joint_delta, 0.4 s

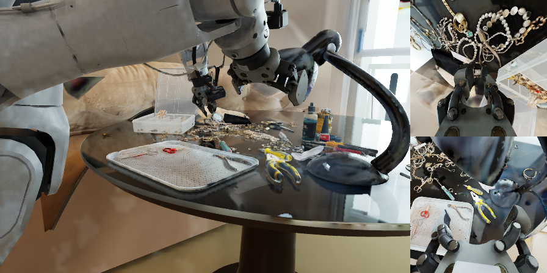R joints -109 -79 124 -133 -51 -30 63, 350 -339 161, 77 23 -59, 28 -96 -2, 121. L joints -6 -80 39 -52 50 -38 -19, 590 141 54, 32 -1 -95, -88 36 -31, 12. Camera -97 -686 198, 62 76 -21, 78 -63 1

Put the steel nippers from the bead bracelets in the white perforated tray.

L504497500503501500501499
